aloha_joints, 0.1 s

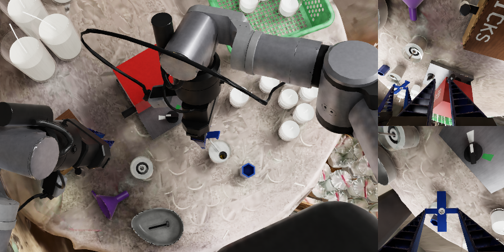R joints -74 -27 69 -58 -92 88 -98, 330 -75 95, -36 12 -92, 72 -59 -36, 60. L joints -42 45 -31 -94 70 81 -70, 396 126 131, 3 -34 -94, 86 49 -15, 25. Camera 184 30 1044, 18 -8 -98, -41 -91 0
[-0.726, 0.781, -0.536, -1.635, 1.213, 1.420, -1.213, 0.25, -1.292, -0.467, 1.207, -1.010, -1.607, 1.534, -1.714, 0.58]

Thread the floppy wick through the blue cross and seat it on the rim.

[-0.726, 0.781, -0.536, -1.635, 1.213, 1.420, -1.213, 0.25, -1.277, -0.481, 1.216, -1.050, -1.597, 1.522, -1.693, 0.51]
